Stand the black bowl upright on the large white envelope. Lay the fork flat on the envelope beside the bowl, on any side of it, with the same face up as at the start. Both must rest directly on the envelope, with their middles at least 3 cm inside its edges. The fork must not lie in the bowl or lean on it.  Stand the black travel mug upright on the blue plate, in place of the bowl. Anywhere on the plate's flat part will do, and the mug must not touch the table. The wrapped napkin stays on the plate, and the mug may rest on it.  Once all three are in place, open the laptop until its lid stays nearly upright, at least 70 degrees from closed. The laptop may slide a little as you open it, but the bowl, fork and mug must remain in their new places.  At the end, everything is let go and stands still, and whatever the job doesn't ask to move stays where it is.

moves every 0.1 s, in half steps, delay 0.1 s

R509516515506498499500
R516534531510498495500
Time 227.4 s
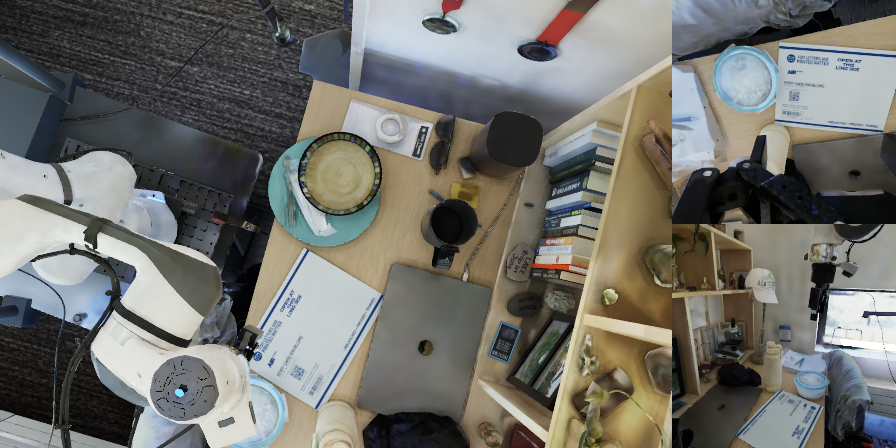C586 R456738204500599487544512589089e355674277

R526554549516496494488
R532566561521494492488
R535570565523494491491
R528554549520496491500
R528554549518496490493
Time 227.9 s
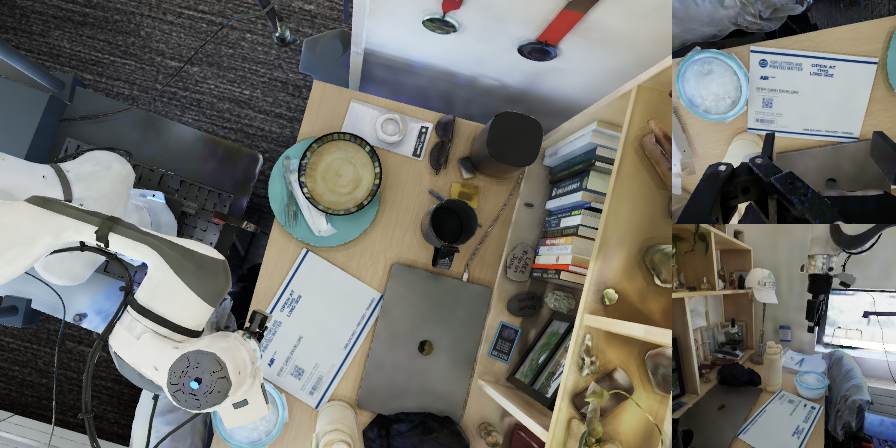C586 R461748213502600497542502591077e355674276

R531556553521496490492
R534562562524494489493
R528552549518494490500
R528554549518492490492
R529556552521492490492
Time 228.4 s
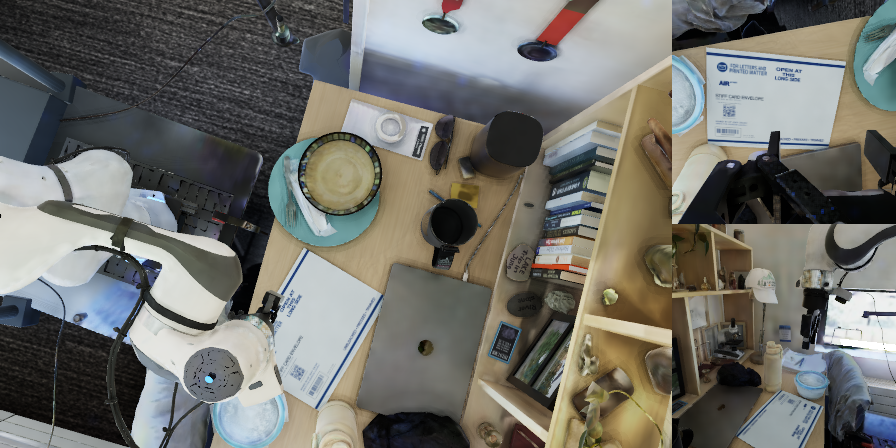C586 R466758223506599508540490591068e356674273

R534562559524492489494
R527550548518494490500
R528554549518494490492
R531556553521494490492
R534562559524494489494
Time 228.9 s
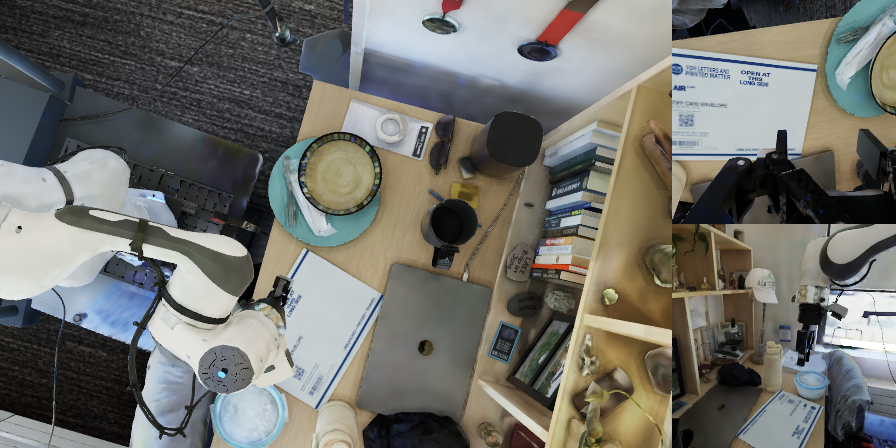C586 R470768233510597520537478590056e359673270

R528552546518494490500
R529554547518494490493
R532556551518494490493
R535562557522494488494
R528552546517494492500
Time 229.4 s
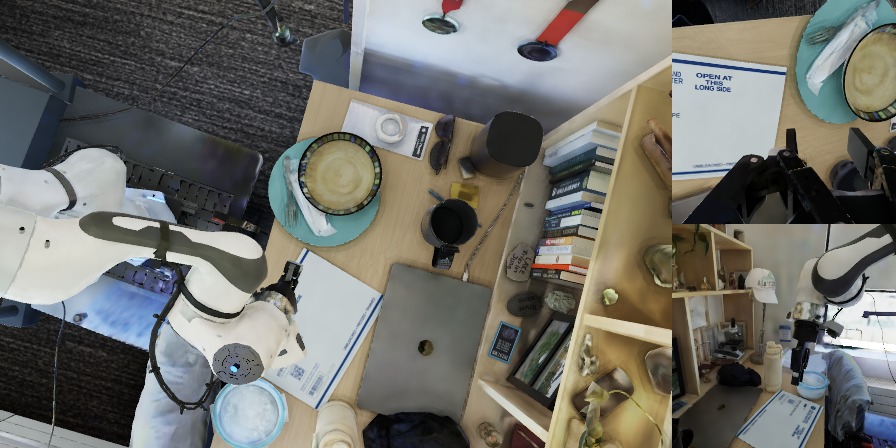C586 R475779243514594532533465588046e364672266

R526556545519494493492
R529558547520494491492
R535566553522494488492
R528556542517494492500
R526562540514496492495
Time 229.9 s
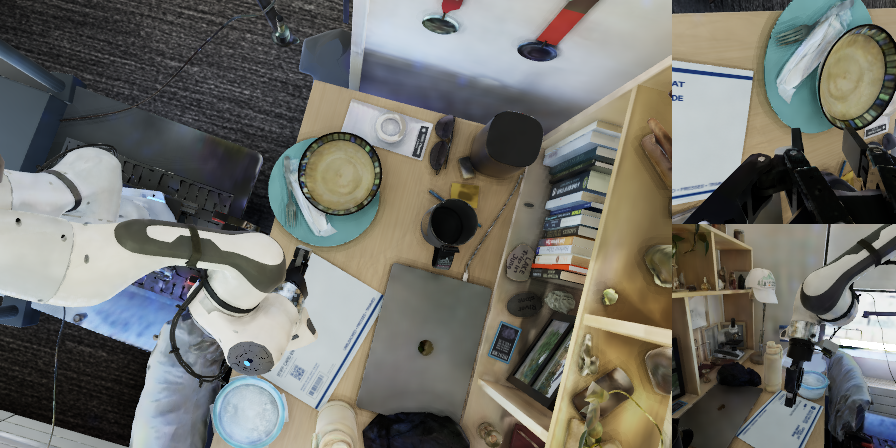C586 R480789253517588544528453583038e373670263

R528564542511496493495
R531570548513496491500
R524560537509496494500
R522564536505498496500
R523562531
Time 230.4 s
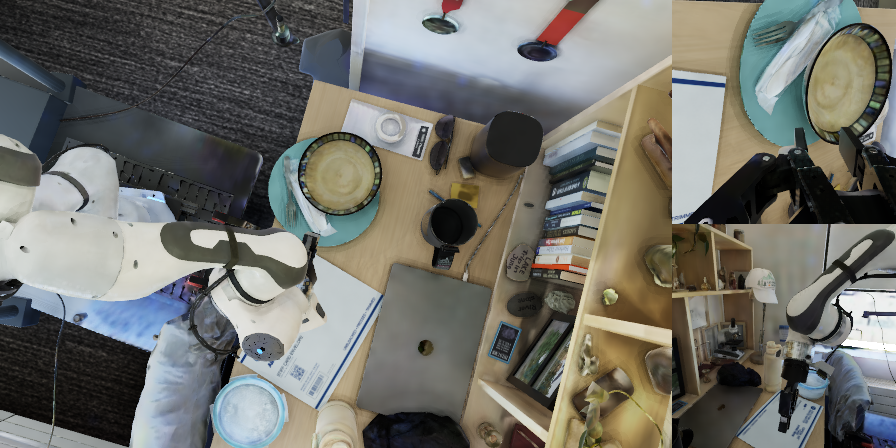C586 R484800262518583552525445580033e386670261

R525558532
R524554529
R523544524
R524536518
R523528512
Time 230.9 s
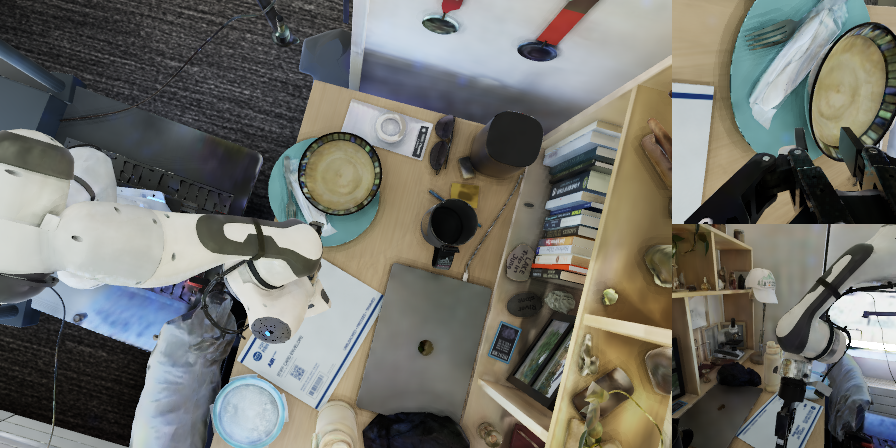C586 R485810269518583553525444579033e396671263

R522524509
R519520507
R519520507
R517518506
R517518506
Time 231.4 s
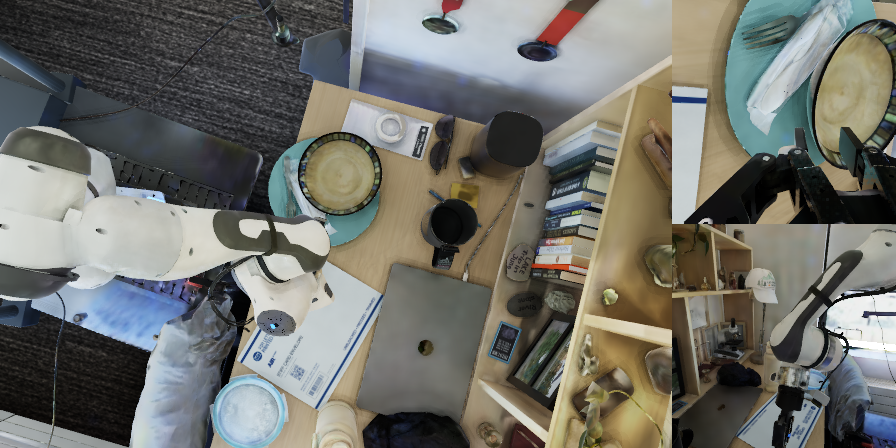C586 R487814271518583553525444579033e401672264

R517514504
R515510502
R514506500
R513502499
R514500497
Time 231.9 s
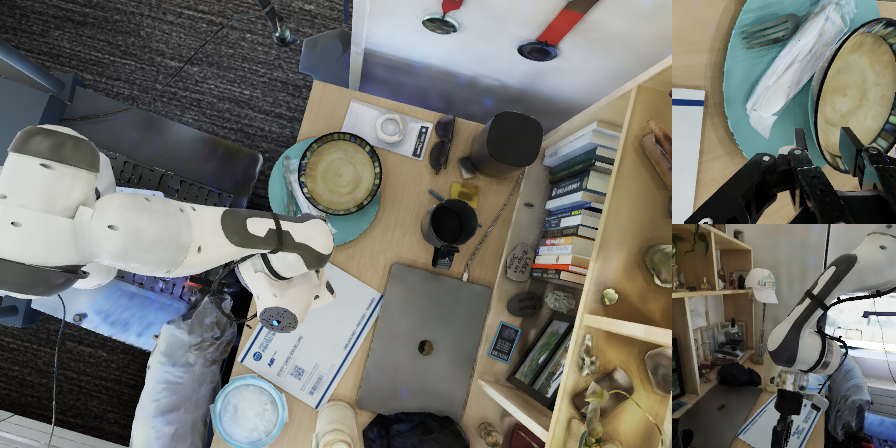C586 R487816272518583553525444579033e404673264

R513500499
R511500498
R507502500
hold
hold
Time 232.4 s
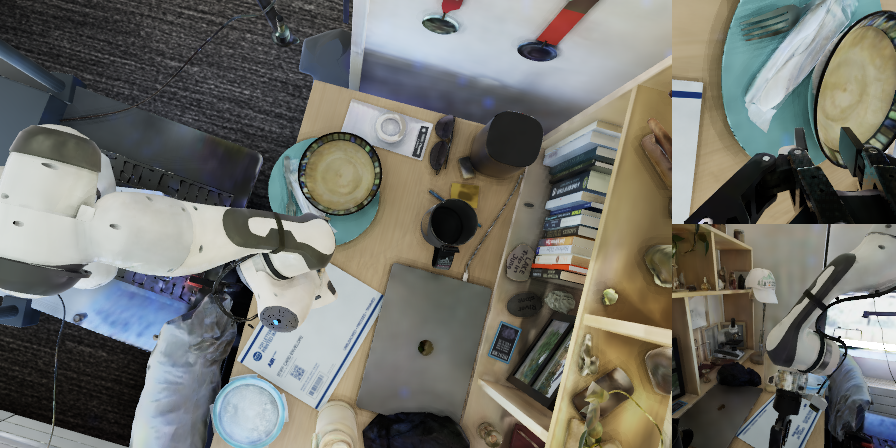C586 R489816272519583552524444579033e404673264

hold
hold
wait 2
R499510509
R500520519
R501540532
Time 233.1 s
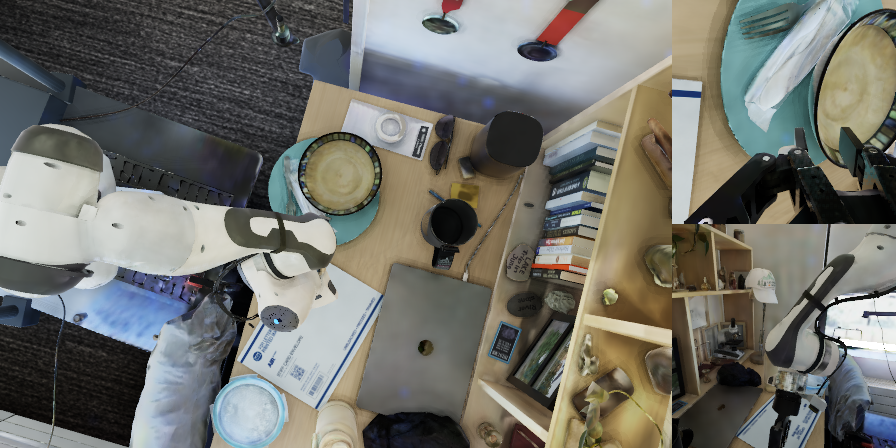C586 R489817273520583553524444579033e406673265

R500552538
R499550532
R502548527
R506540520
R511534516
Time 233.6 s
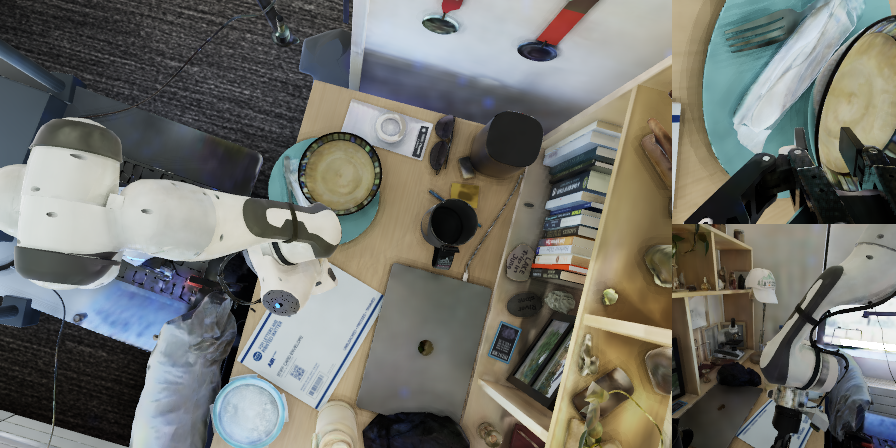C586 R489824279519583553524444579033e412676267

R509528513
R508524510
R506520509
R507518507
R507516507
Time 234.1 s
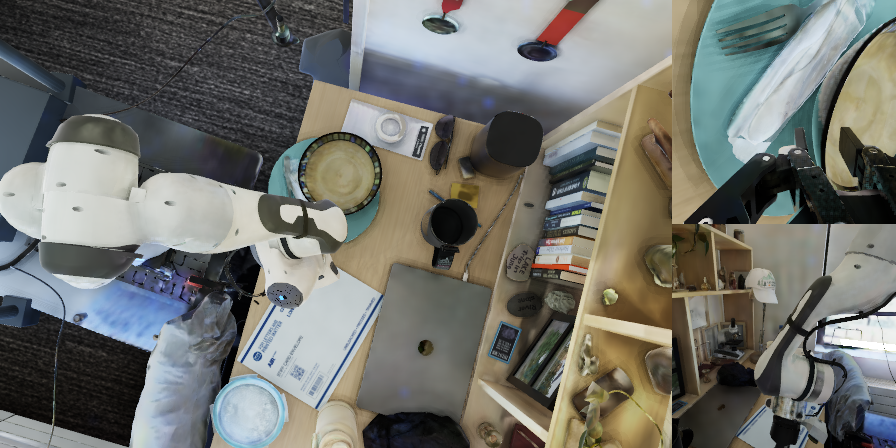C586 R490829282519583553524444579033e417678269

R506516506
R506514506
R505510503500500500468
R504506500500500500468
R503502499500500500471
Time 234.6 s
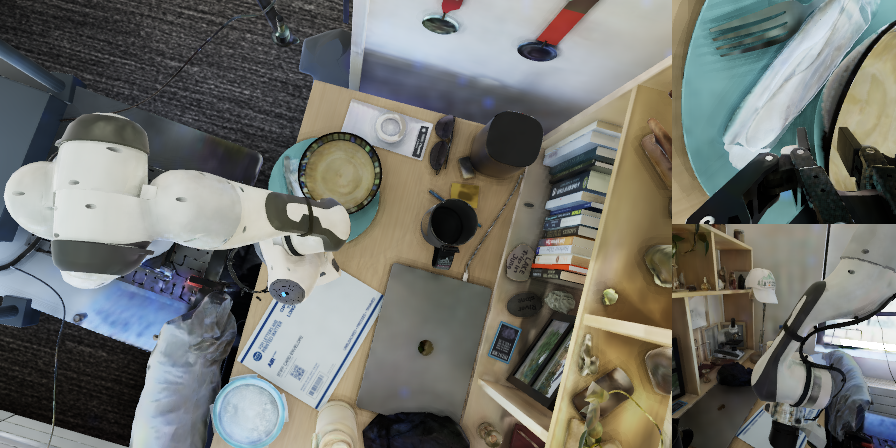C586 R490832283519583553524444579024e420679270

R503500499500500500482
R501500498500500500492
R501500498500500500493
R501500498500500500493
R501500498500500500493
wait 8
R501484498
R501468498
R499436497
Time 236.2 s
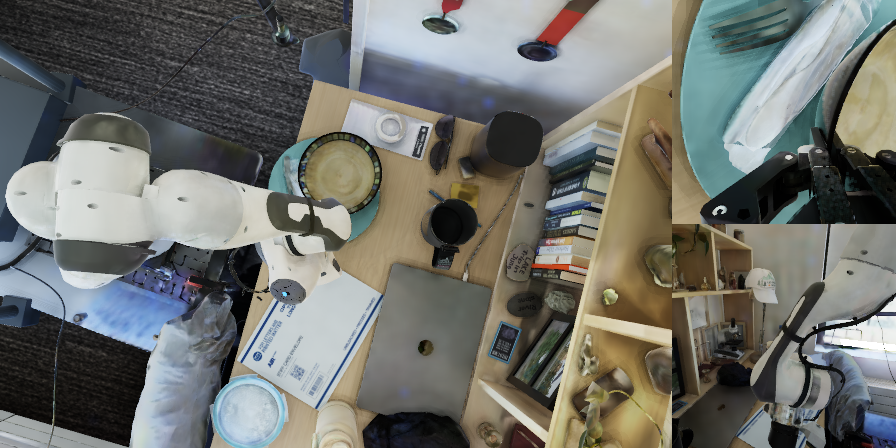C586 R491832283519583553524444579008e420679270

R499406497
R489388472
R478380448503504499493
R462400429506506499493
R453424421507506500493
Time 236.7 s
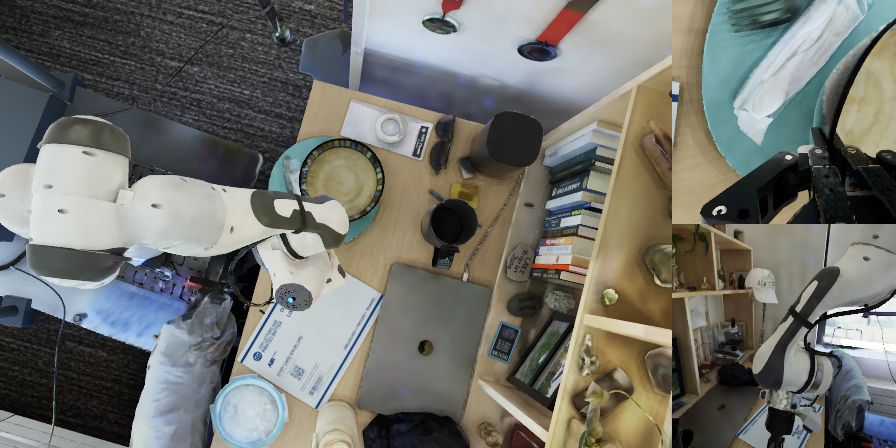C586 R492823276517586549522449583008e413676268

R447444426512504500493
R455458455512502503493
R460462458512500503493
R464464456512500500493
R463464446512498500493
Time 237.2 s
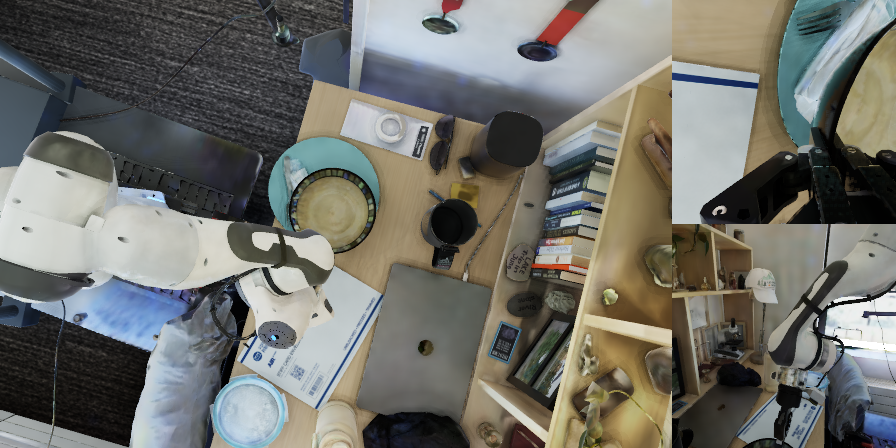C586 R486820259517587547525450583008e407674262

R470462457511498498493
R472462451511498498493
R474462448511498498493
R475462439511498498493
R480464454511498498493
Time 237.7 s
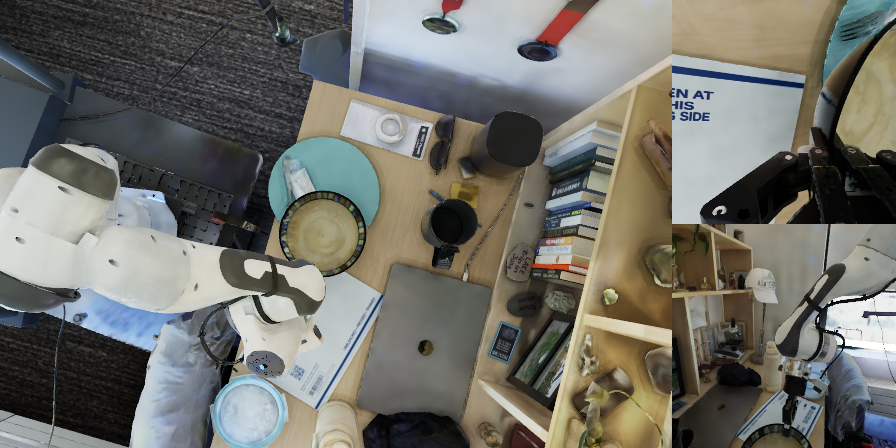C586 R480820246517587546527451583008e406674259

R480466449511496498493
R478470446510496499493
R475474435510496499493
R480476449512496500493
R478478446512496500493
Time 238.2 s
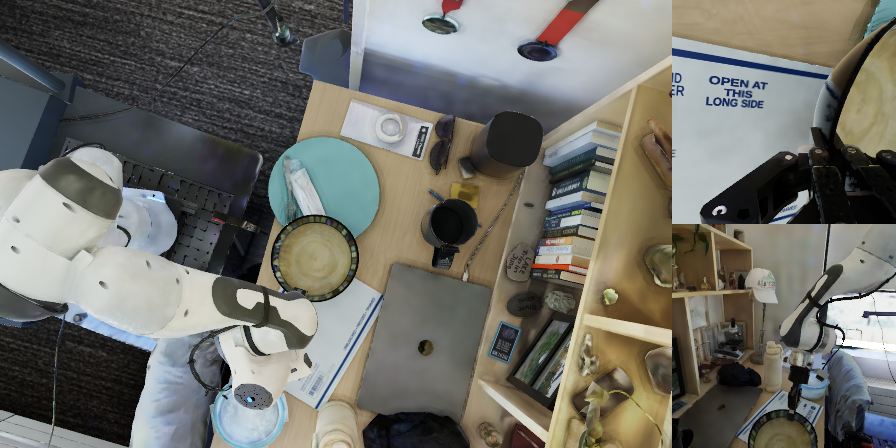C586 R476819232517587546527451583008e406675256

R478480441511496502493
R476480433509496501493
R481478448509496501493
R480490449509496501493
R480500449509496501493
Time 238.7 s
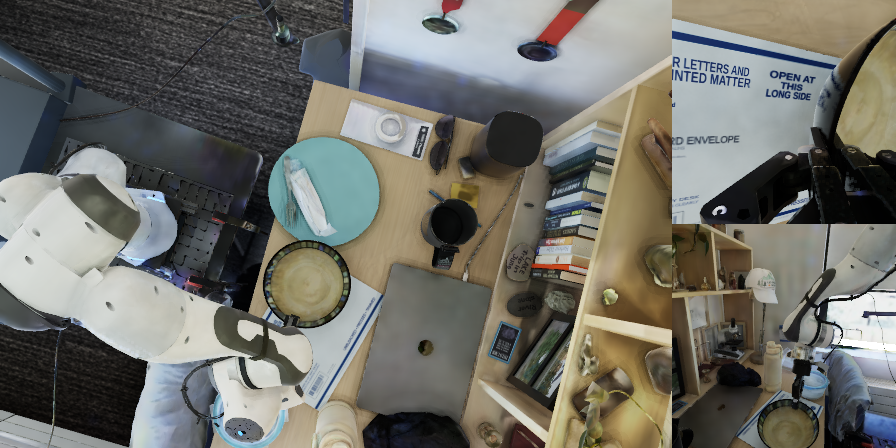C586 R472820217516588545527452583008e409677252

R480506449511496502493
R484502466512496500493
R491508480512496500493
R498510496511498498493
R504512505511498498493
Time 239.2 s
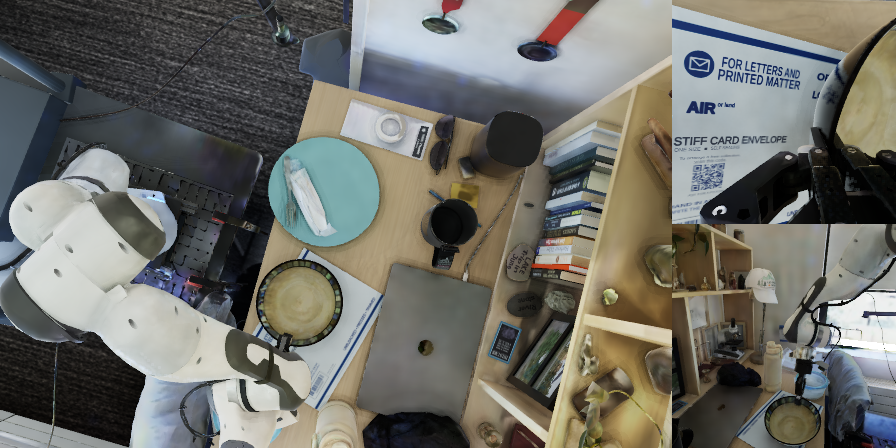C586 R468826207514588544527453584008e416680248

R508508510512500496493
R511504509512500496493
R510498511510500495493
R509500513510500495493
R508504514509502496493
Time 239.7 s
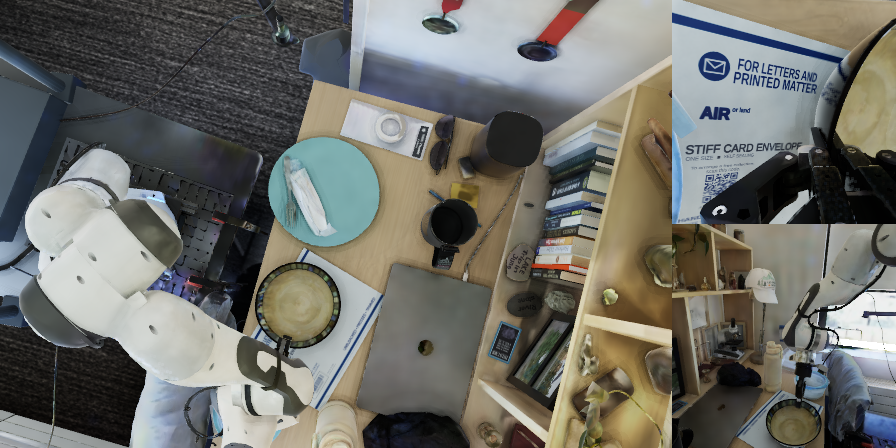C586 R467830206514588546526452584008e420683246

R508506514509502496493
R509510515508502498493
R508506517508500498493
R508504517507500500493
R510500518507500500493
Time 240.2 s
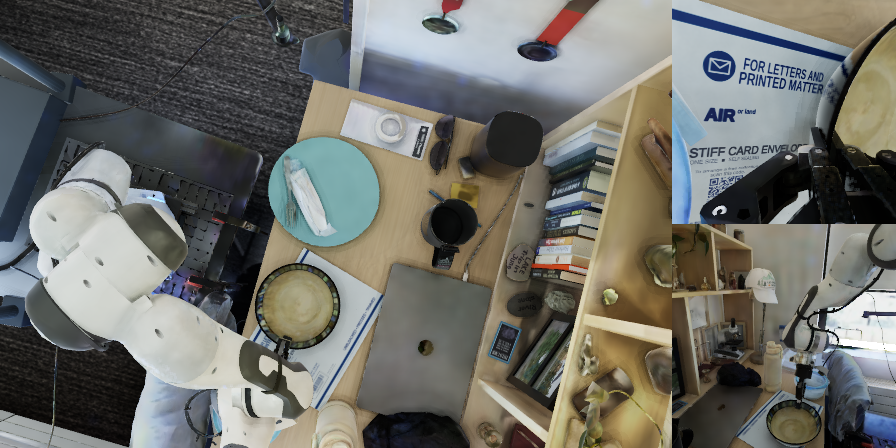C586 R467832205515587546526451583008e421684245

R507500519507500500493
R507500519507502500493
R507498519507502500493
R507498519507502500493
R505498515
R502498511
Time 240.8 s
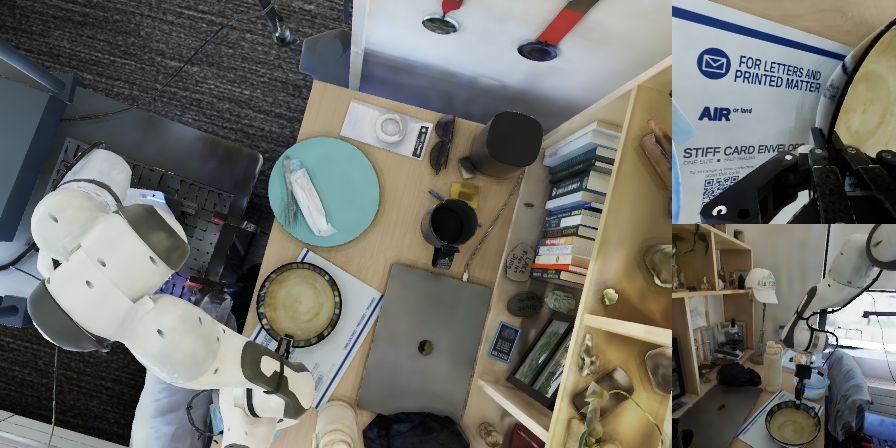C586 R468832206515587548526450583008e422685244

R500498507
R500498504
R498498503
R498498503
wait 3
R497498501500500500529
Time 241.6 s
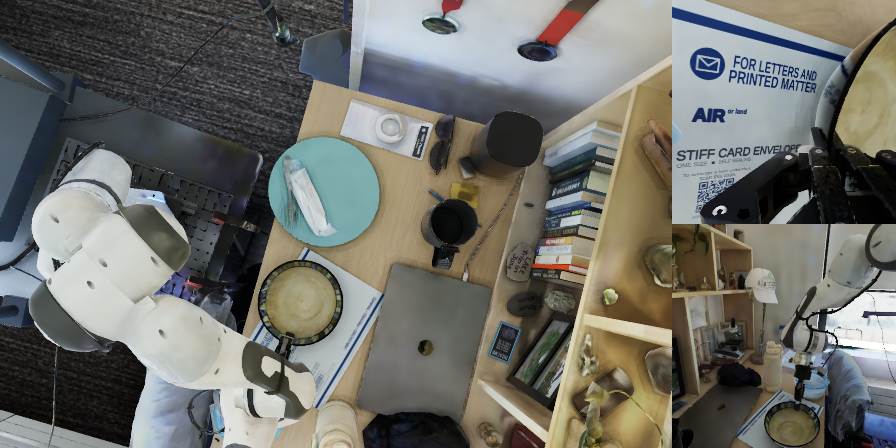C586 R469832207515586549526449582008e422685244

R497498501500500500529
R498498499500500500528
R497500493497500501517
R495500492497500501508
R495500492
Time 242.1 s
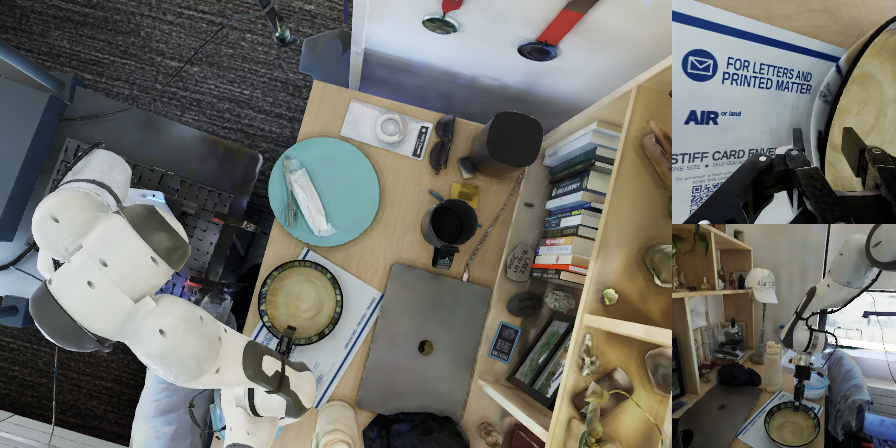C586 R469832209515585550526448581036e422685244

R495500492
R497500493
R497500493
R499500494
R499500494
R499500494
R496488491
R495476485
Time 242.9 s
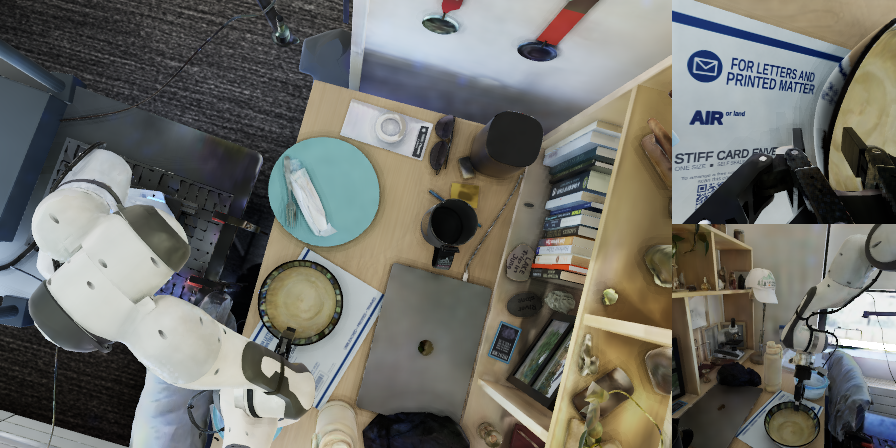C586 R468832208515586549526448581036e422685244

R493448477
R494424475
R498392496
R502370520504504498500
R504388550501518503500
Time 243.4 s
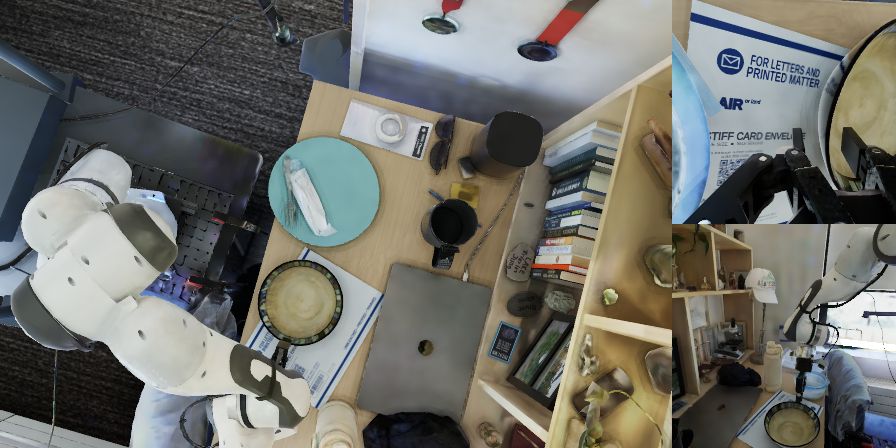C586 R467824202514587547527451583036e416682245

R502418575497532508500
R497452602494540513500
R493480612490544515500
R492492618489546514500
R493494619487546513500
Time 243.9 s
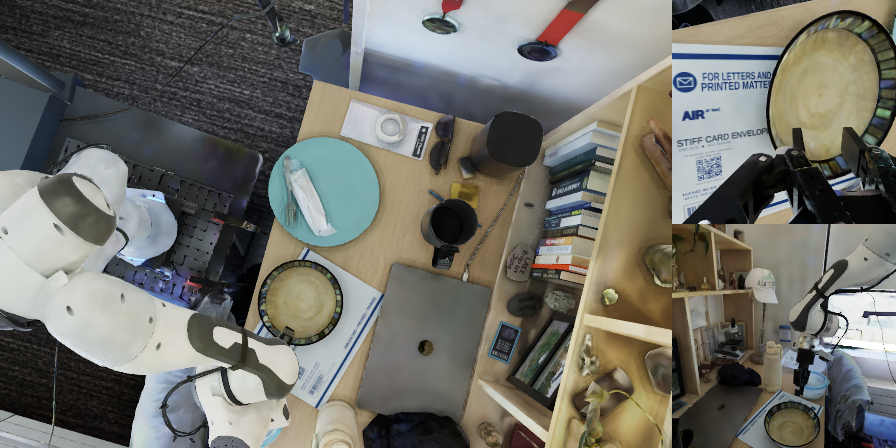C586 R468813212516590540547458578036e400674253

R492492618487548513495
R491490615487548513495
R490490612487548513495
R490492610486548515500
R489494607486548515500
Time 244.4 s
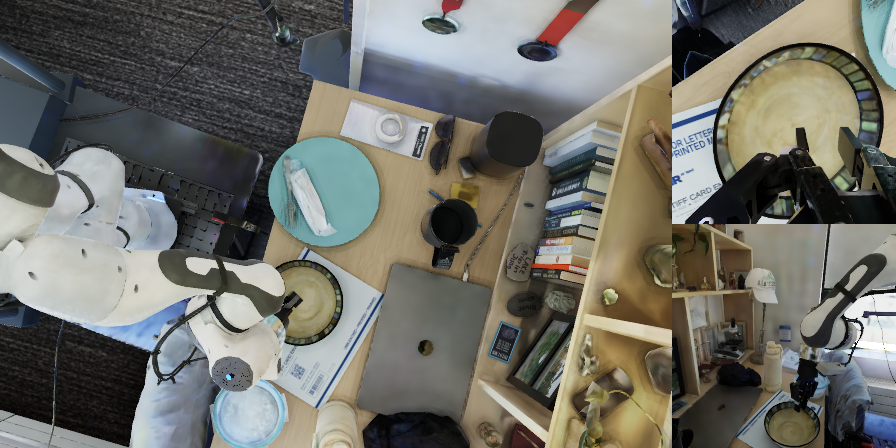C586 R469813230515595526572471563031e386670260

R487496606486548515500
R486496600486548515500
R484498596488548516500
R483500591487550518500
R484500589485550516500
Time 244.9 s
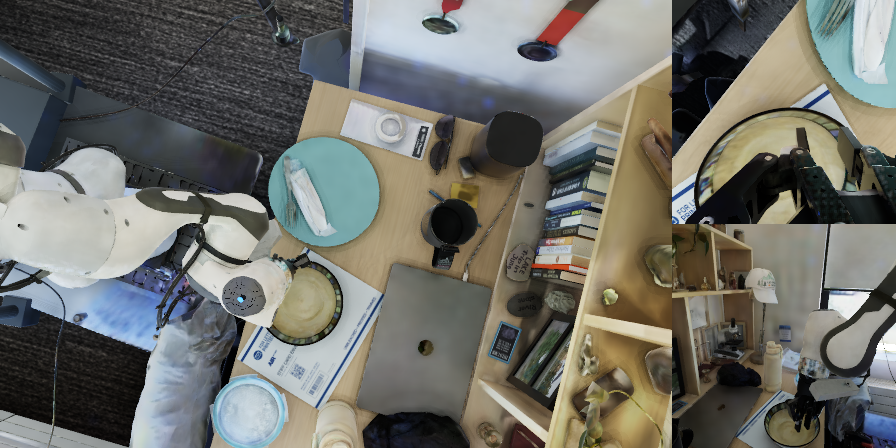C586 R469812250511599513590485541030e380670267

R484504585485550516500
R484506585485548516500
R483510586488540516495
R482512588491530514495
R483514575494522513500
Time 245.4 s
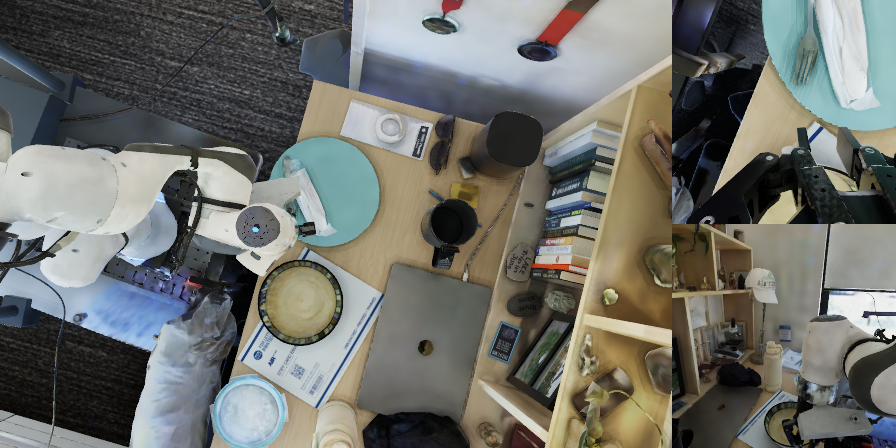C586 R469813268505600502599494515027e379670274

R484516573497514512500
R487520572500508512500
R490520572502504511500
R490520567504502509500
R494518558502500508500
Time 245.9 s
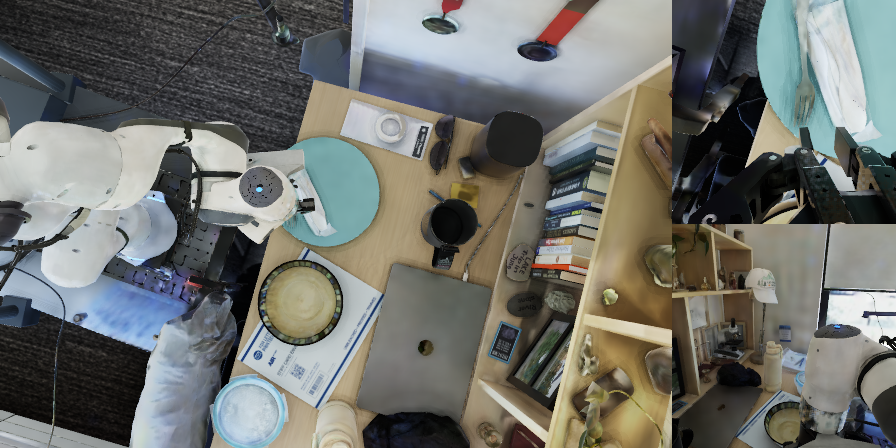C586 R468815280503600499600497508025e380670277

R495516549503500507500
R497516543503500507500
R496514536503502507500
R497514534
R496514533
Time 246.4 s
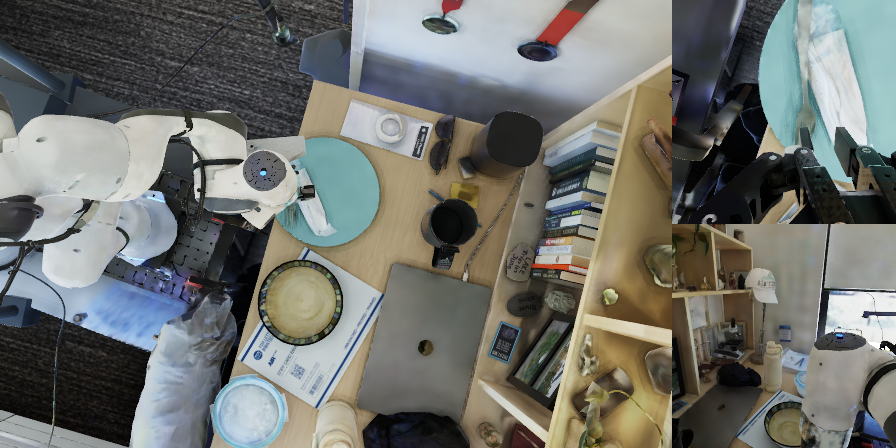C586 R468816287502600499600498508025e383670277

R496514533
R497512531
R498510525
R498510518
R498508515
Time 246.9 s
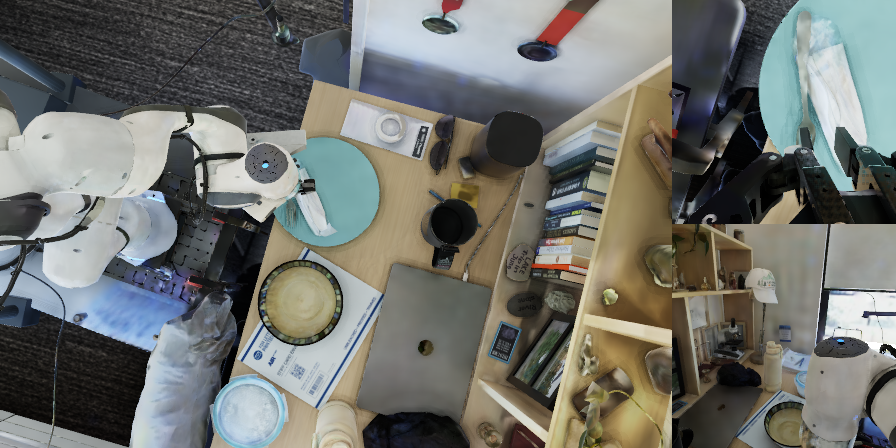C586 R468817290501600499600499507025e385670278

R497508512
R497508512
R497508512
R498506511
R497506508
R498502503
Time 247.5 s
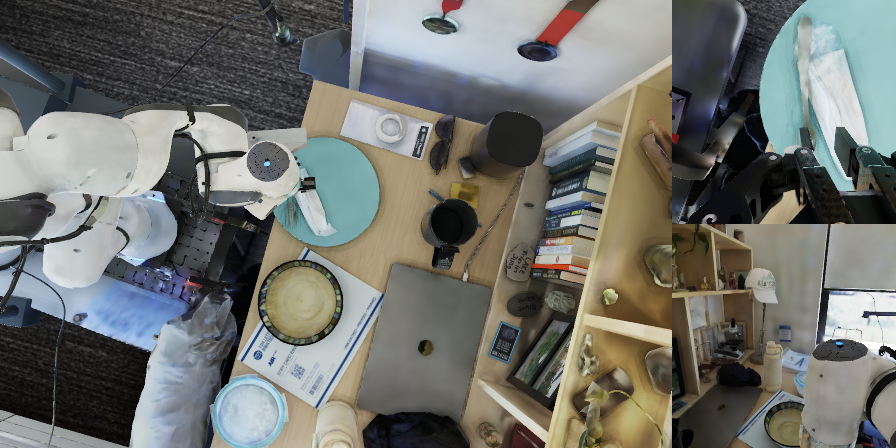C586 R467818292500600500600500507025e386670277

hold
hold
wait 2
R498512499498498499500
R497526498
R497550498500496500500
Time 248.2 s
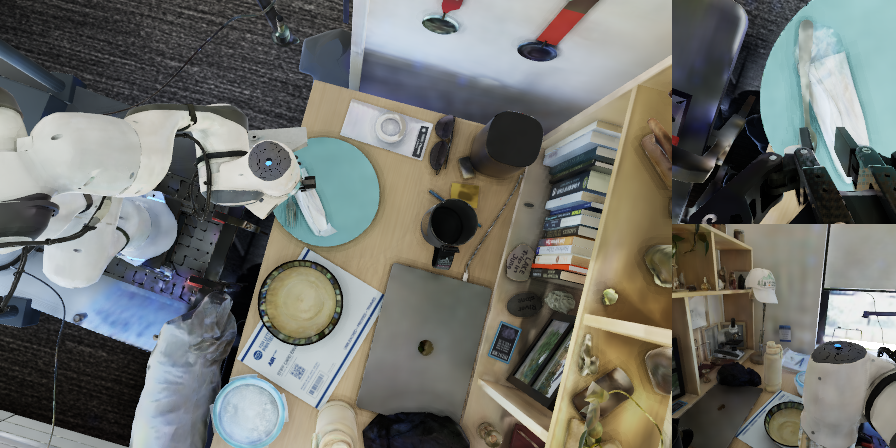C586 R467819292500600500600500508025e388670277

R493566496
R493564493
R494562494
R497554498
R498546499
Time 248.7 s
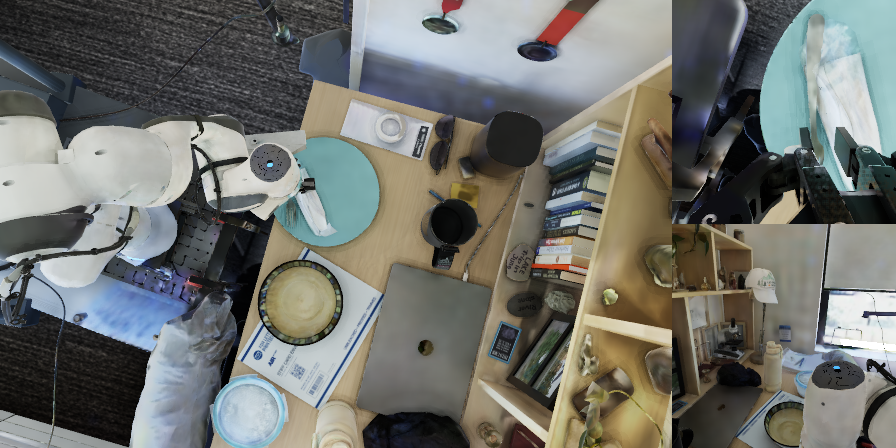C586 R467828292499600499600501509025e398672274

R500538500
R503532499
R505526496
R505524496
R504522498
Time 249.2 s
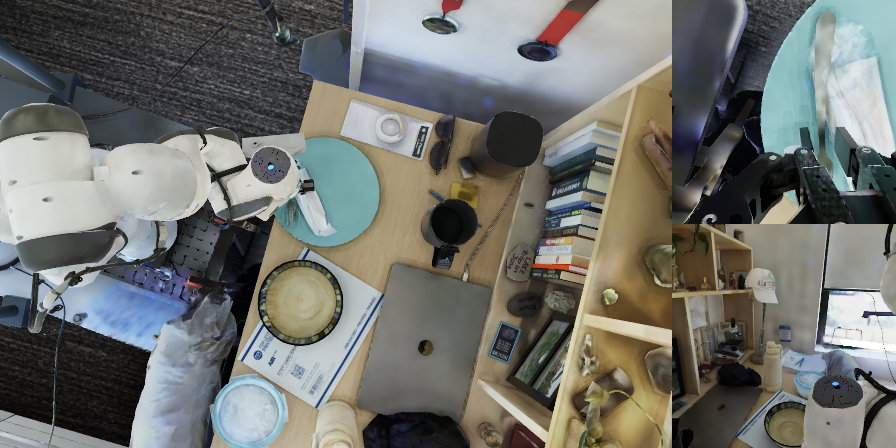C586 R466834292499600499600501509025e407674271

R504520500
R503520502
R503514502
R503510502
R503506502
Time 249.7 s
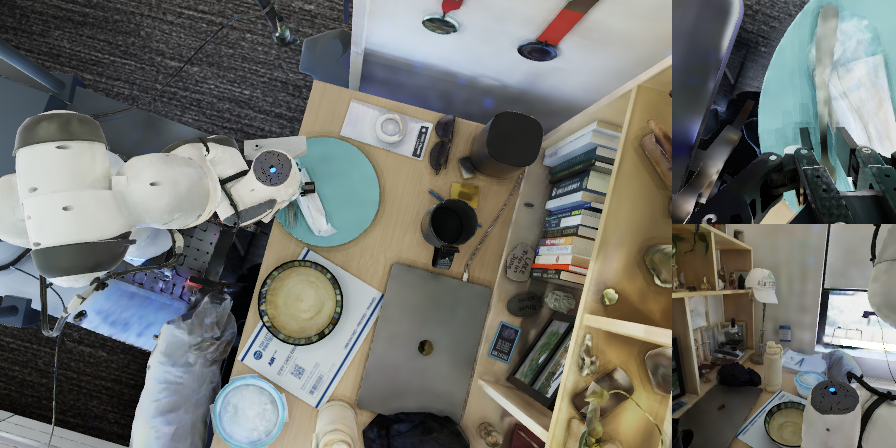C586 R466836292499600499600501509025e411675269

R503504502
hold
R502502501502500497475
R500502500501500498475
R498502499501500498479
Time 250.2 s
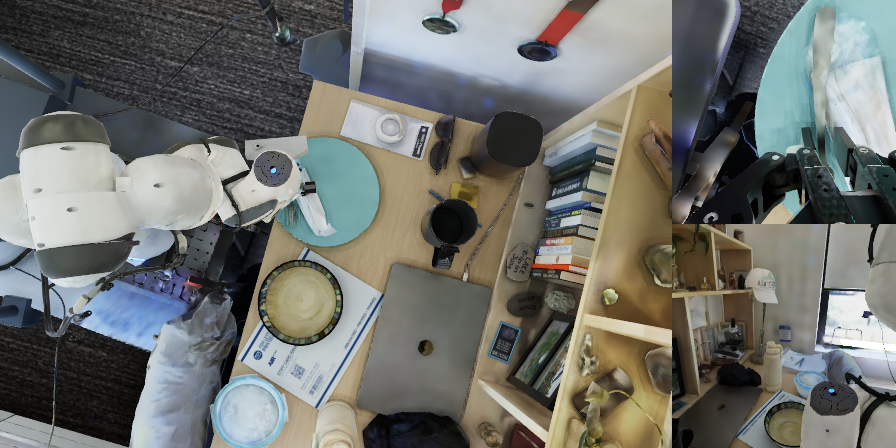C586 R467837292500600500600500509018e412676269

R496500500500500500488
R496500500500500500489
R496500500500500500489
R496500500
R496500500
R496500500
R496500500
R496500500
R496500500
R496500500
R496500500
R497500498
R497500498
R497500498
R497500498
R497488498
R497474498
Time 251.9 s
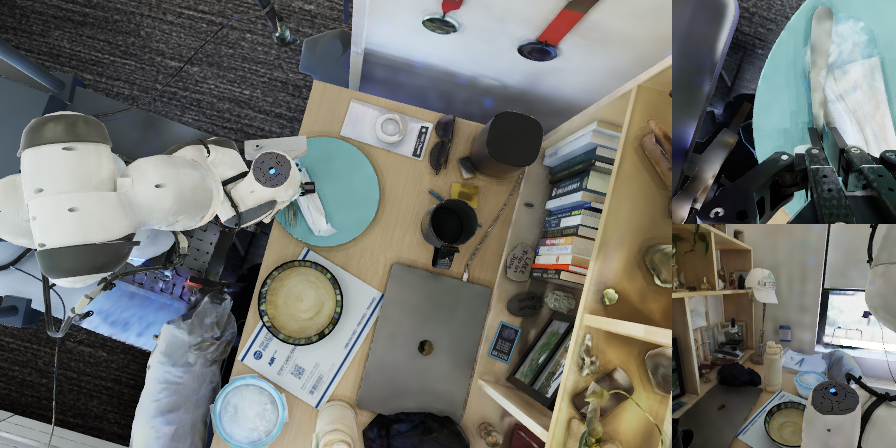C586 R467837292500600500600500509012e412676269

R498442499
R502412494498500499490
R511380476496504500490
R513360461494508498490
R517382435493510496490
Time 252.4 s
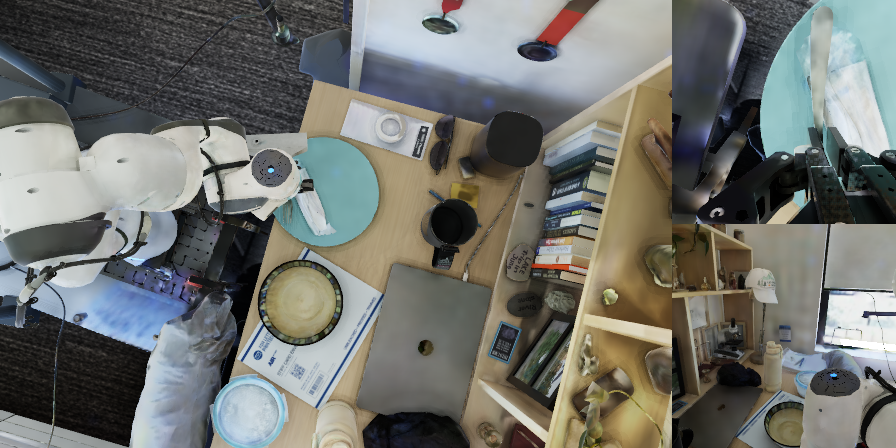C586 R466829293498600502600502504012e401672274

R520414420496512495490
R520446409498512499490
R520472401502512501490
R524484399502512504490
R527490398502510504490
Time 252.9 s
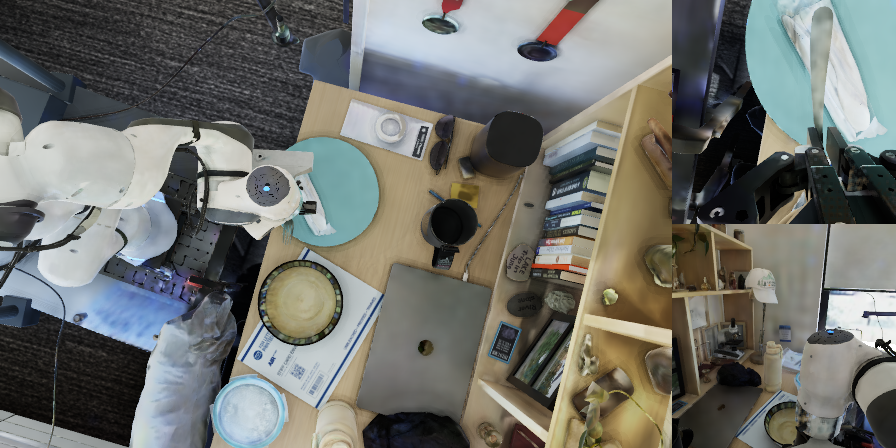C586 R469817278502600499600498493012e385670277

R530490401502508504490
R535492404502508504490
R541492403502508504490
R534494432502504504490
R535494430505504503490
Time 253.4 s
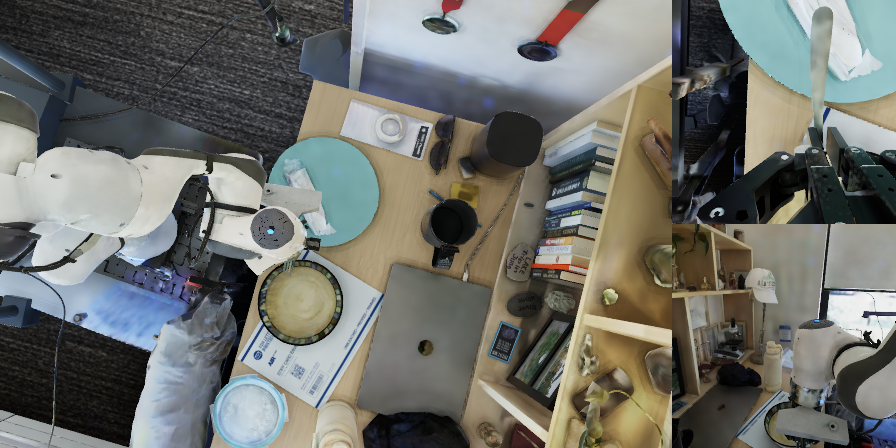C586 R472816260502600498599498484012e387670274

R537496426505506503490
R541494410505508503490
R543494399502508504490
R543496395504508505490
R540498395504508505490
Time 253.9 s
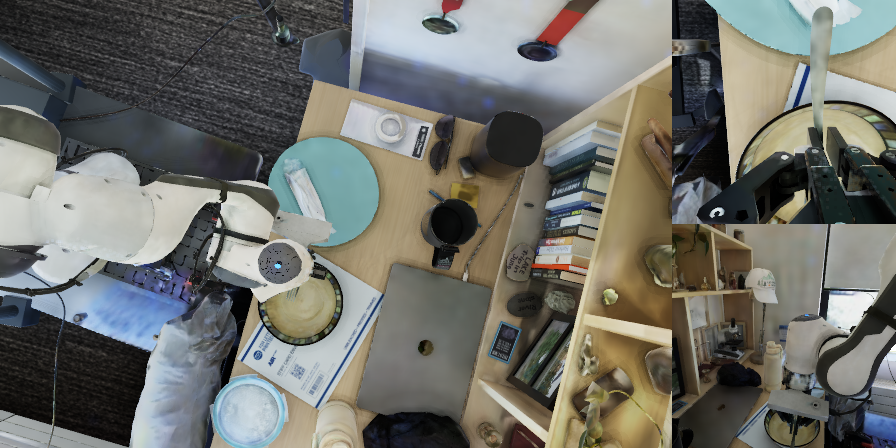C586 R476816246502600498597498476012e392670269

R540498395504508505490
R540498395504508505490
R541498394504508505490
R535498423504504505490
R533498422504504505490
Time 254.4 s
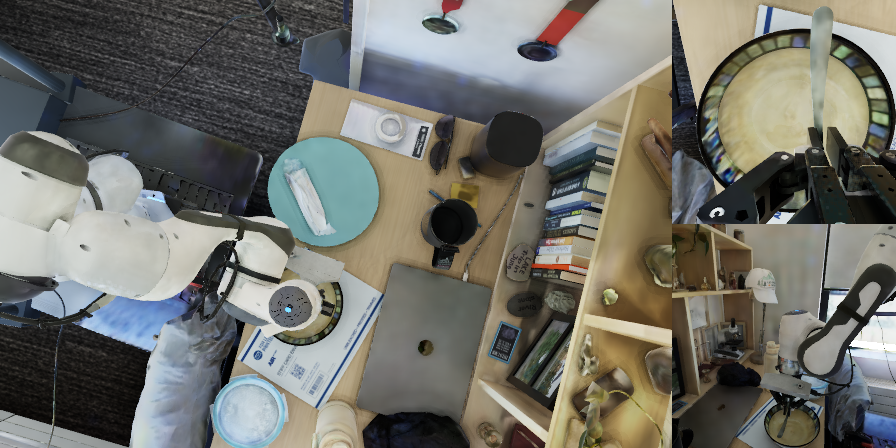C586 R480816228502600498594498467012e399672262

R534498417504506505490
R535496404504508505490
R538496392503510502490
R539498387503510502490
R537500389504508505490
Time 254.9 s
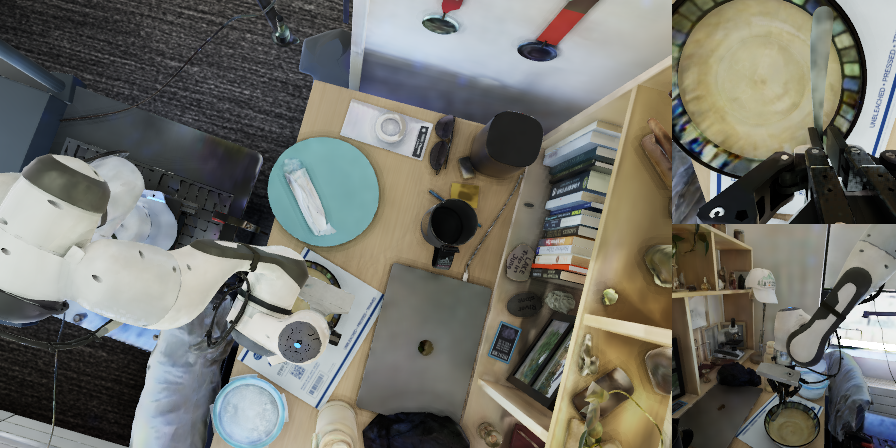C586 R484816214502600498592498460012e404674255

R536512390504508505490
R537522393504510505490
R535530399505510503490
R529554424505508503490
R524570447504506505490
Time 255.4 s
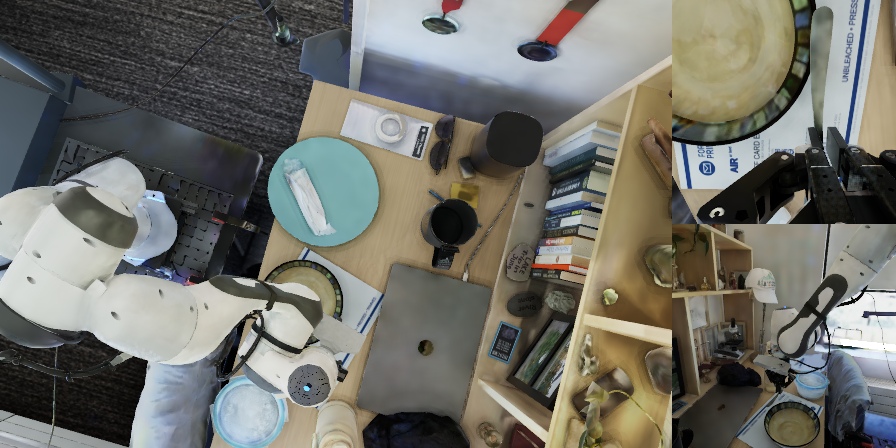C586 R488819197502600498587498452012e410678247

R521576466503504502490
R524570477
R525560480
R523546482
R522534481
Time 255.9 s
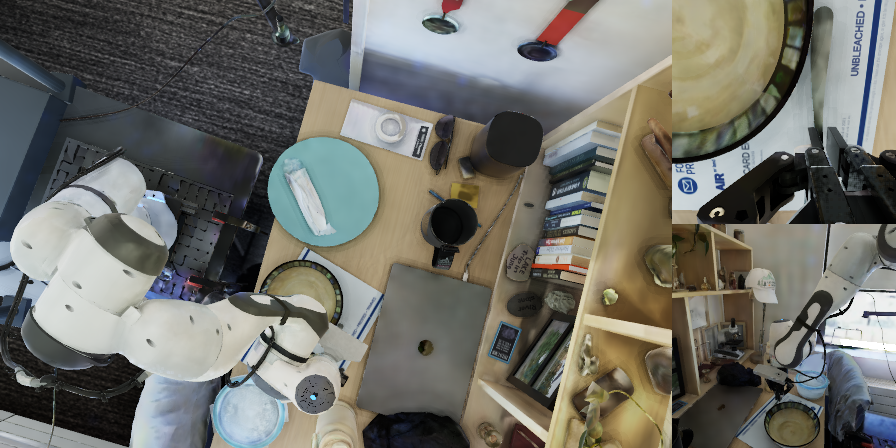C586 R488832194500600501586501449012e418685239

R522526481
R522518481
R522516481
R521518482
R521518482
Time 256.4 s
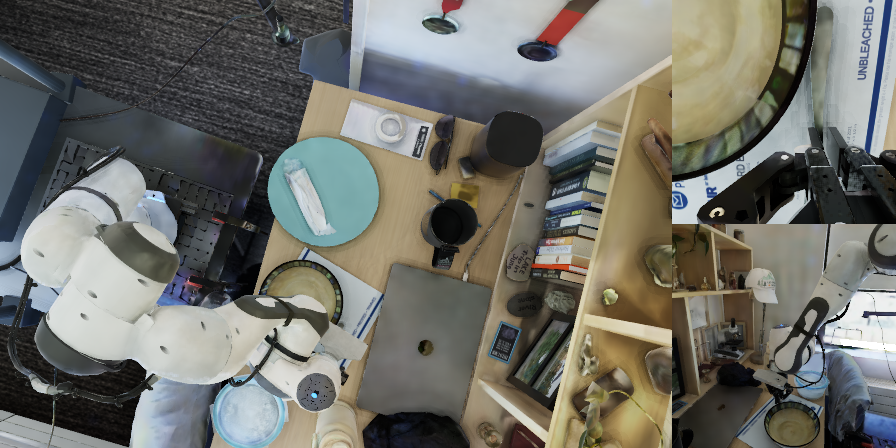C586 R488837194500600501586501449012e420687237

R521518482
R521514482
R521508482
R519504481
R519500481
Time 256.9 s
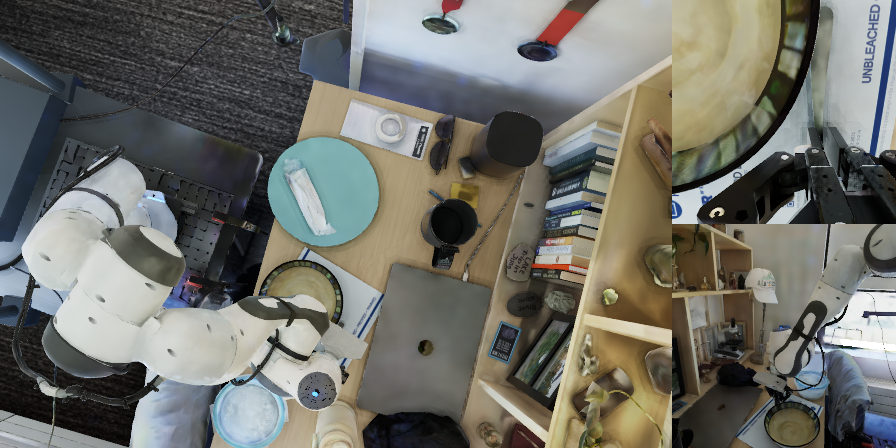C586 R488839194500600501586501449012e422689236

R519500481
R517500485
R511502490
R505502496
hold
